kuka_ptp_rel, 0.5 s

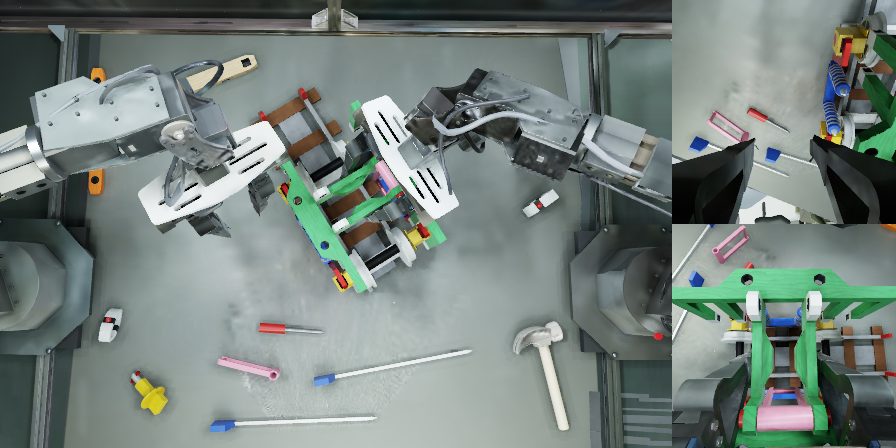R joints -28 4 9 28 62 112, 116 -35 184, -25 42 -87, 85 52 0, 53. L joints 23 2 2 -15 87 -100, 82 107 220, -23 -9 -97, 54 -84 -5, 36. Camera -4 0 845, 13 -1 -99, 1 -100 1

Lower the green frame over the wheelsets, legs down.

R: PTP_REL {A1 0.00, A2 0.53, A3 1.23, A4 0.45, A5 -1.54, A6 -0.96}
R: GRIP(12.9)
L: GRIP(36.4)
